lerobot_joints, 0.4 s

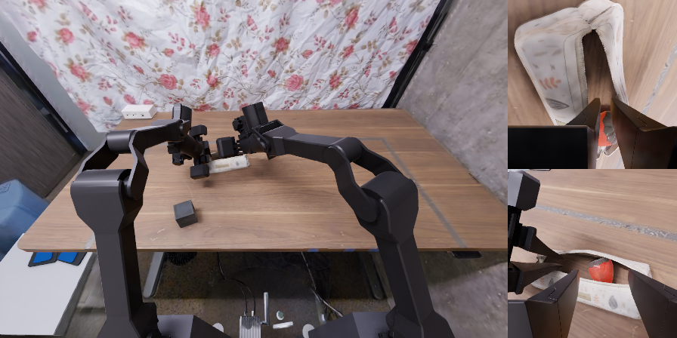R joints 31 131 104 -9 -7 12, 529 98 108, 62 52 -59, 48 -84 -23, 43. L joints 0 129 99 -31 15 -96, 542 205 45, 47 -27 -84, 88 10 46, 9. Camera 4 35 545, 69 0 -73, -1 -100 -1
{"right_j1.pos": 31.5, "right_j2.pos": 131.3, "right_j3.pos": 103.9, "right_j4.pos": -8.9, "right_j5.pos": -6.7, "right_j6.pos": 11.6, "right_grip.pos": 50, "left_j1.pos": 0.2, "left_j2.pos": 128.7, "left_j3.pos": 99.1, "left_j4.pos": -31.2, "left_j5.pos": 15.5, "left_j6.pos": -95.6, "left_grip.pos": 11}

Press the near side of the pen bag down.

{"right_j1.pos": 31.5, "right_j2.pos": 131.3, "right_j3.pos": 103.9, "right_j4.pos": -8.9, "right_j5.pos": -6.7, "right_j6.pos": 11.6, "right_grip.pos": 50, "left_j1.pos": 1.6, "left_j2.pos": 121.4, "left_j3.pos": 99.3, "left_j4.pos": -39.0, "left_j5.pos": 16.0, "left_j6.pos": -94.3, "left_grip.pos": 5}
